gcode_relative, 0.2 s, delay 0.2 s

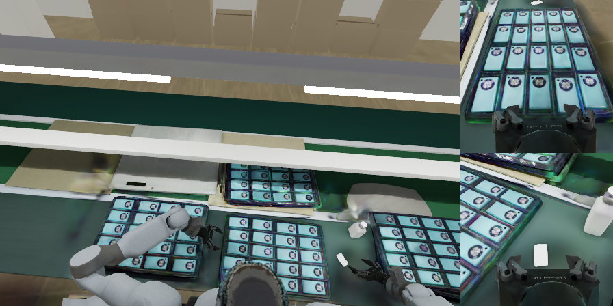R 308 -567 91, 58 32 -75, 48 -88 0, 79. L 351 91 104, -1 -66 -75, -100 2 0, 79. Camera -47 49 1314, 62 3 -78, 8 -100 3

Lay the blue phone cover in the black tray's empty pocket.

T1 G91 G1 X0.3 Y0.5 Z-0.2 A0.0 B0.0 C0.0 S79.6
T2 G91 G1 X0.0 Y0.0 Z0.0 A0.0 B0.0 C0.0 S79.7
